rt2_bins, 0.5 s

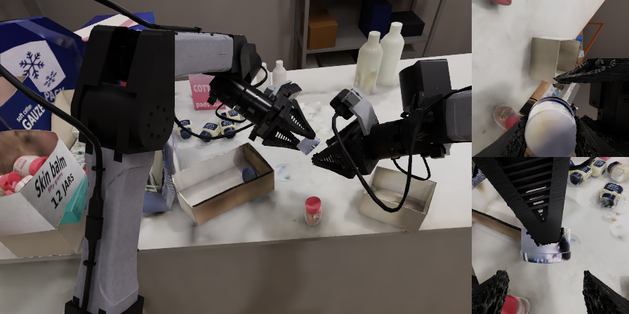R 365 -50 124, 29 78 -55, 89 -43 -15, 63. L 387 -9 133, -18 -83 -53, -11 -51 85, 38. Camera -89 0 549, 70 19 -69, 17 -98 -9

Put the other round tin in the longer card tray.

0 132 137 129 128 128 128 85 128 128 128 128 128 128 185
